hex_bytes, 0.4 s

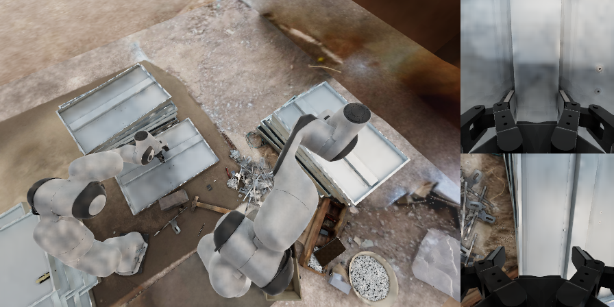R 429 714 333, 24 96 17, 79 -29 54, 85. L -478 1129 409, -3 100 -2, 56 0 -83, 53. Camera 1171, 0 93 36, 100 0 0

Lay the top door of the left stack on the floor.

8008008008008008000167FE8018DA7FA809803D83
